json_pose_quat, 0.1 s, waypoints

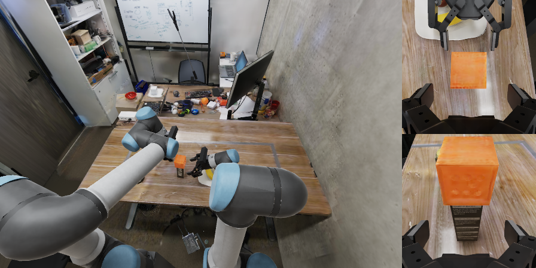R 476 54 118, 10 81 -57, 99 -12 0, 85. L 485 136 231, -5 -34 -94, -99 12 0, 85. Camera -49 -33 979, 68 3 -74, 5 -100 1
{"right": {"position": [0.476, 0.054, 0.118], "rotation": [0.306, -0.664, -0.588, -0.346], "gripper": 0.085}, "left": {"position": [0.485, 0.136, 0.231], "rotation": [0.132, 0.653, -0.737, 0.114], "gripper": 0.085}}

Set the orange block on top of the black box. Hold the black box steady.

{"right": {"position": [0.475, 0.046, 0.124], "rotation": [0.304, -0.665, -0.587, -0.348]}, "left": {"position": [0.486, 0.139, 0.241], "rotation": [0.129, 0.653, -0.737, 0.115]}}
